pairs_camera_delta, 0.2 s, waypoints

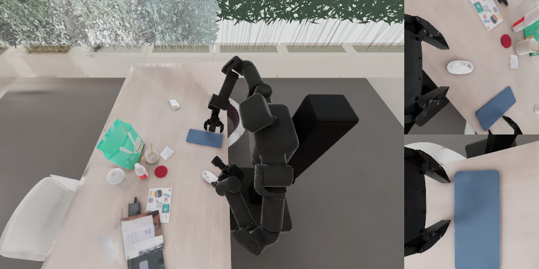R 86 -23 1512, 0 57 82, -98 -18 13, 108. L 94 274 1190, -34 30 89, 61 -65 45, 108. Camera 1220, 0 -57 -82

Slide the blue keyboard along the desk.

R: position x=-4 y=+13 z=-9 rotation rx=+0.4 ry=+0.4 rz=+0.5 grip=+1 | L: position x=+0 y=+0 z=+0 rotation rx=+0.0 ry=-0.1 rz=-0.1
